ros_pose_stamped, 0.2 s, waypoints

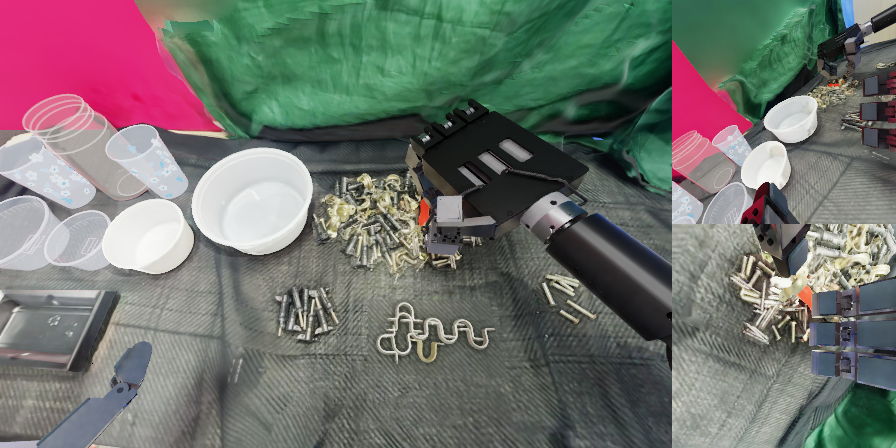R 624 6 50, -3 -20 -98, -98 20 -1, 34, tips -111 -66 130, -103 -105 129, -80 -124 130, -56 -142 122. L 423 442 169, 94 -1 -35, 0 -100 2, 114, tips -111 41 144, -161 175 130, -136 197 130, -110 216 121. Camera 401 138 418, 49 6 -87, 3 -100 -5
right_pose: {position: {x: 0.6235, y: 0.0061, z: 0.0497}, orientation: {x: 0.630, y: -0.770, z: 0.067, w: 0.077}}
right_gripper: {position: 0.0338}
right_thumb: {thumb_x: -0.1111, thumb_y: -0.0663, thumb_z: 0.1298}
right_index: {index_x: -0.1034, index_y: -0.1049, index_z: 0.1291}
right_middle: {middle_x: -0.0800, middle_y: -0.1243, middle_z: 0.1300}
right_ring: {ring_x: -0.0561, ring_y: -0.1416, ring_z: 0.1222}
left_pose: {position: {x: 0.4227, y: 0.4419, z: 0.1691}, orientation: {x: 0.821, y: 0.004, z: 0.570, w: 0.007}}
left_gripper: {position: 0.1140}
left_thumb: {thumb_x: -0.1110, thumb_y: 0.0413, thumb_z: 0.1442}
left_index: {index_x: -0.1612, index_y: 0.1746, index_z: 0.1295}
left_middle: {middle_x: -0.1359, middle_y: 0.1967, middle_z: 0.1296}
left_ring: {ring_x: -0.1099, ring_y: 0.2162, ring_z: 0.1209}

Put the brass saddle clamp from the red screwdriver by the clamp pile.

right_pose: {position: {x: 0.6236, y: 0.0079, z: 0.0413}, orientation: {x: 0.631, y: -0.769, z: 0.068, w: 0.080}}
right_gripper: {position: 0.0326}
right_thumb: {thumb_x: -0.1107, thumb_y: -0.0666, thumb_z: 0.1297}
right_index: {index_x: -0.1034, index_y: -0.1048, index_z: 0.1290}
right_middle: {middle_x: -0.0798, middle_y: -0.1240, middle_z: 0.1298}
left_pose: {position: {x: 0.4227, y: 0.4418, z: 0.1692}, orientation: {x: 0.822, y: 0.004, z: 0.570, w: 0.007}}
left_thumb: {thumb_x: -0.1115, thumb_y: 0.0414, thumb_z: 0.1441}
left_index: {index_x: -0.1605, index_y: 0.1738, index_z: 0.1300}
left_middle: {middle_x: -0.1354, middle_y: 0.1961, middle_z: 0.1298}
left_ring: {ring_x: -0.1098, ring_y: 0.2160, ring_z: 0.1210}
